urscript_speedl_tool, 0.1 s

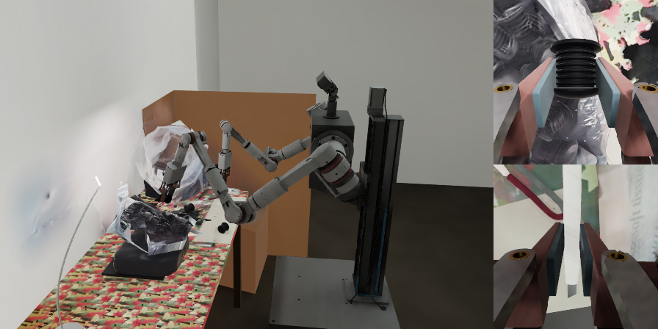R -124 894 2114, -8 100 -2, 39 5 92, 12. L -342 767 1689, -34 90 27, 61 0 79, 30. Base. Head 0 46. Camera 955, 0 34 94, 100 0 0

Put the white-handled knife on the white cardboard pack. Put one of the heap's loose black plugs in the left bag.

speedl(in_tool([0.040, 0.153, 0.051, 0.00, 0.03, -0.23]), a=5) # right
rq_move(255) # right
speedl(in_tool([0.040, -0.247, -0.074, 0.52, 0.00, -1.07]), a=5) # left
rq_move(255) # left
set_base([0.002, -0.001, -0.01])
set_head([0.00, 0.00])
